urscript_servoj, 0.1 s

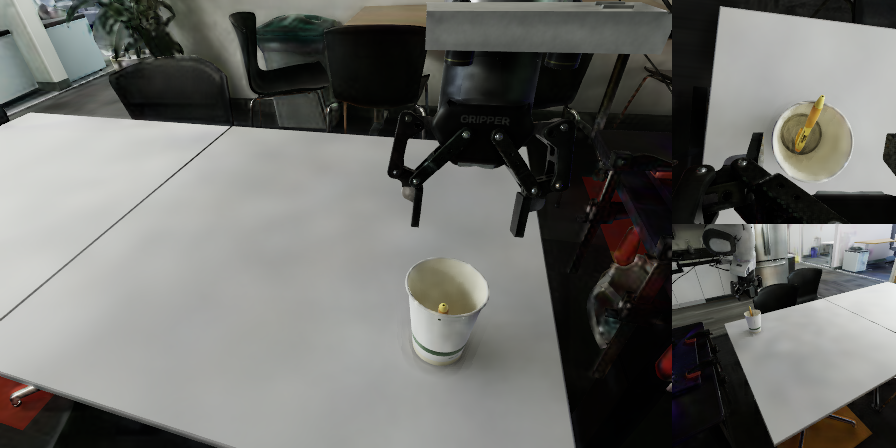R joints 7 9 13 -146 45 156 63, 433 192 192, 1 35 -94, 100 7 4, 88. Camera 460 494 427, 25 -75 -61, -96 -26 -7
servoj([0.1263, 0.1585, 0.2286, -2.5410, 0.7817, 2.7298, 1.1080])
rq_move(1)

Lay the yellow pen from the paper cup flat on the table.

servoj([0.1209, 0.2153, 0.2257, -2.4978, 0.8297, 2.7353, 1.1809])
